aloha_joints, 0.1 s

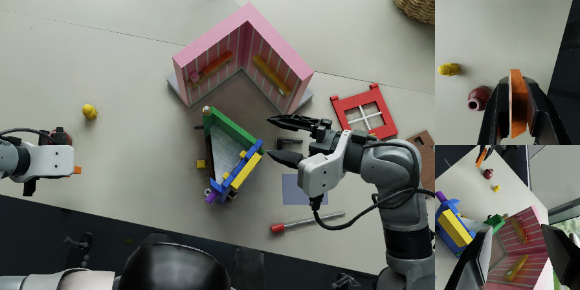R joints -49 -70 17 -3 40 -14 72, 276 -78 271, 13 92 -37, 68 19 70, 50. L joints 45 91 40 -9 -29 1 -70, 193 270 104, 19 -40 -90, -97 -19 -12, 13. Camera 77 -32 936, 25 5 -97, 20 -98 0
[0.780, 1.591, 0.700, -0.155, -0.511, 0.022, -1.226, 0.16, -0.857, -1.219, 0.303, -0.047, 0.703, -0.236, 1.263, 0.60]

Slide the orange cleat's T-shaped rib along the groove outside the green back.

[0.745, 1.511, 0.758, -0.282, -0.562, -0.012, -1.186, 0.00, -0.839, -1.224, 0.272, -0.085, 0.598, -0.349, 1.218, 0.60]
